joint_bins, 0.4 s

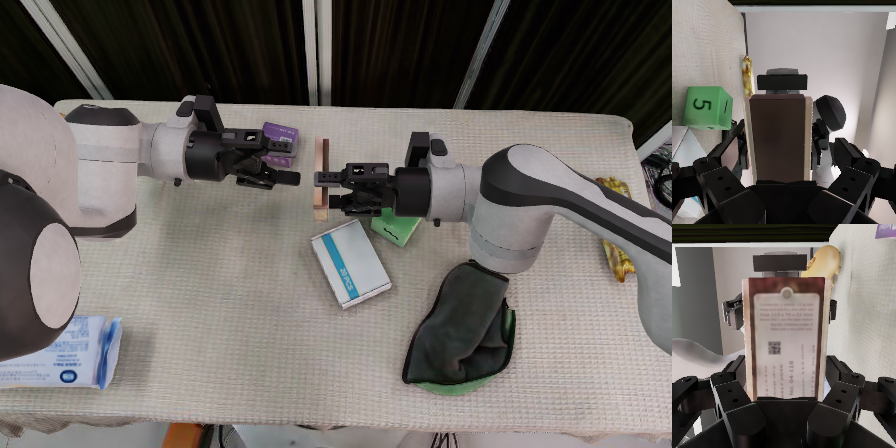R joints -64 88 72 -124 14 144 -71, 519 40 165, -7 100 -2, -1 -2 -100, 68. L joints 5 38 6 -112 -83 82 16, 554 87 172, -2 -100 0, 0 0 100, 85. Camera 204 0 843, 36 2 -93, 9 -100 1

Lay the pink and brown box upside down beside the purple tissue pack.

128 128 128 128 128 128 128 84 126 130 126 129 126 130 128 255
